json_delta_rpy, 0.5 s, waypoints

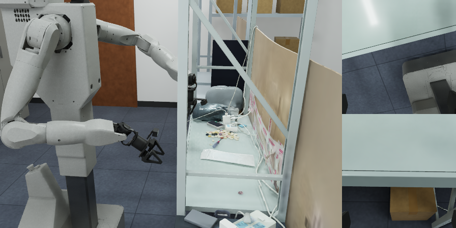R 499 -231 94, 83 0 -56, 1 -100 1, 89. L 603 156 161, 0 0 -100, -26 -97 0, 90. Base. Camera 682 -1525 782, -10 93 -34, 99 10 0

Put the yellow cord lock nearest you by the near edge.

{"right": {"position": {"x": 0.0, "y": 0.0, "z": 0.1}}, "left": {"position": {"x": 0.1, "y": 0.1, "z": 0.0}, "rotation": {"roll": 0.1, "pitch": 0.1, "yaw": 0.1}, "grip": 0.99}, "base": {"forward": 21.1, "left": 13.9, "turn_left": 0.0}}
